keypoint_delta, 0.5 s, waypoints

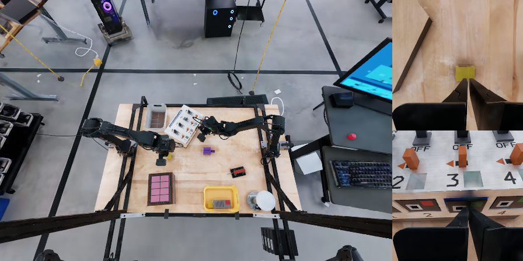R 26 982 450, -66 64 39, 51 0 86, 0. L -170 960 270, 25 97 0, -3 1 -100, 0. Camera 1054, 0 91 40, 100 0 0

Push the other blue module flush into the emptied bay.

R495500503500500501500500501 L500500500
